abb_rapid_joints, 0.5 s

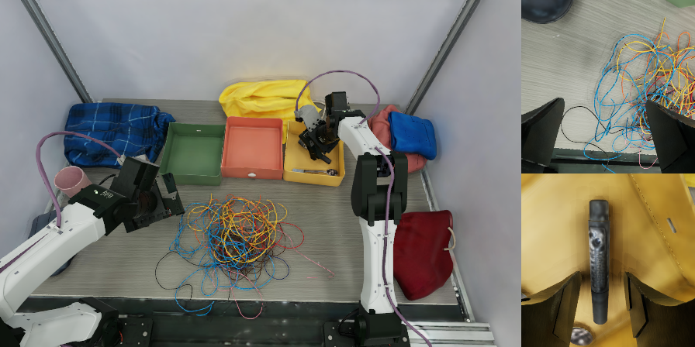R joints 5 141 119 -42 -15 -42, 556 -233 24, 40 29 -87, 75 -65 12, 44. L joints -24 70 51 -40 -11 -41, 264 201 124, 52 -3 -85, 30 -93 22, 93. Camera -92 -34 866, 55 -1 -84, 1 -100 2
T_ROB_R: MoveAbsJ [5.1,140.6,118.5,-41.5,-14.8,-42.0], vmax, fine, tool0;
T_ROB_R: g_MoveTo 44.3;
T_ROB_L: MoveAbsJ [-24.1,70.4,51.1,-40.3,-11.0,-41.5], vmax, fine, tool0;
T_ROB_L: g_MoveTo 93.0;

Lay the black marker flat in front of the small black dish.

T_ROB_R: MoveAbsJ [6.2,139.7,115.6,-37.9,-12.7,-41.4], vmax, fine, tool0;
